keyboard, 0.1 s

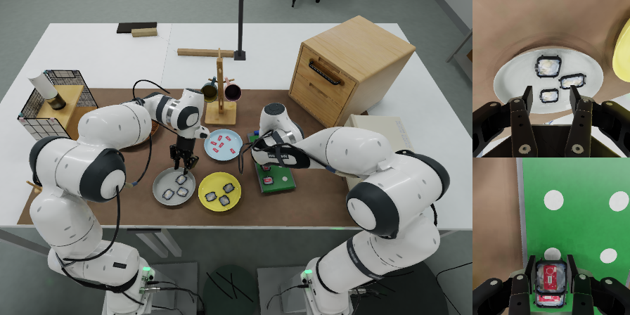R 143 976 590, 1 100 -2, 98 0 19, 37. L -221 966 546, -23 84 -48, 82 -10 -56, 48. Camera 1037, 1 85 53, 100 -2 0

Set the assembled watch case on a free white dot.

R> f2 x37 L> f3 k1 e1 j2
